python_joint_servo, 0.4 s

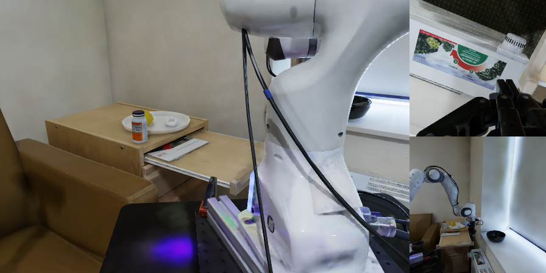R joints -26 32 4 -120 -13 154 6, 540 -223 108, 1 -7 -100, 33 94 -6, 0. Camera -412 173 412, 94 -7 -34, -7 -100 0
arm.servo_j([-0.452, 0.555, 0.068, -2.102, -0.224, 2.680, 0.108])
arm.gripper.move(0.000)

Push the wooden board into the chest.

arm.servo_j([-0.522, 0.488, 0.141, -2.317, -0.109, 2.824, 0.130])
